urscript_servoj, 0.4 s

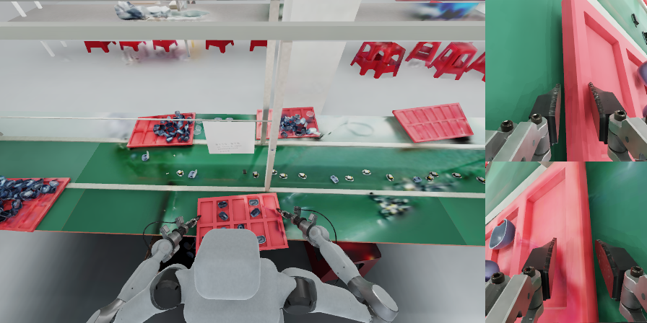R joints -79 23 19 105 103 -19 -7, 473 -239 21, 64 58 -50, 9 -70 -71, 37. L joints 105 -38 -41 -120 -97 14 -4, 409 263 25, 77 -41 -49, 8 -70 71, 23. Camera -88 -46 1231, 62 3 -79, 4 -100 -1
servoj([-1.3716, 0.4012, 0.3263, 1.8401, 1.8020, -0.3387, -0.1171]) # right
rq_move(162) # right
servoj([1.8332, -0.6600, -0.7158, -2.1006, -1.6903, 0.2518, -0.0766]) # left
rq_move(196) # left

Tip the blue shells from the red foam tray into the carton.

servoj([-1.3780, 0.3972, 0.3287, 1.8283, 1.8051, -0.3399, -0.1271]) # right
rq_move(255) # right
servoj([1.8329, -0.6566, -0.7180, -2.1032, -1.6936, 0.2548, -0.0795]) # left
rq_move(255) # left
